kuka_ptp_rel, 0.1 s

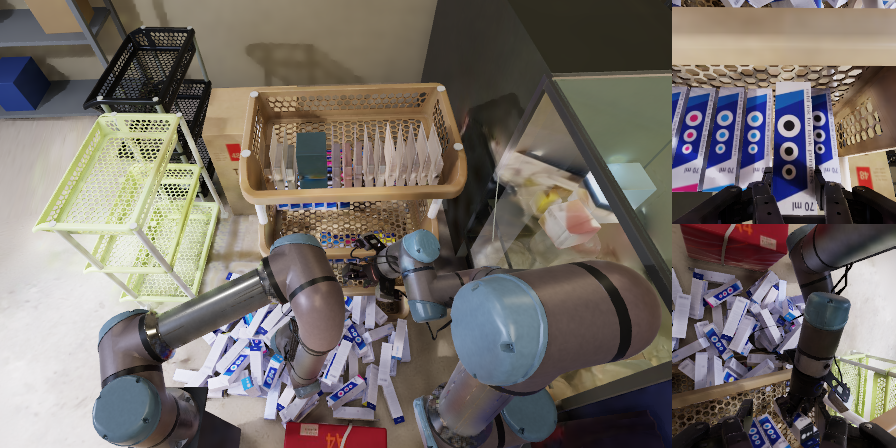R joints 100 -82 144 -165 -65 17, 352 -75 47, 15 45 -88, 2 89 46, 63. L joints 22 -11 113 -236 -29 -42, 527 64 -145, 94 2 -35, -2 100 -1, 41. Camera -114 -22 1028, 56 0 -83, -1 -100 -1

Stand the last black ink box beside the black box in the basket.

R: GRIP(62.1)
L: PTP_REL {A1 0.36, A2 0.42, A3 -0.77, A4 -0.28, A5 -0.21, A6 0.61}
L: GRIP(0.5)
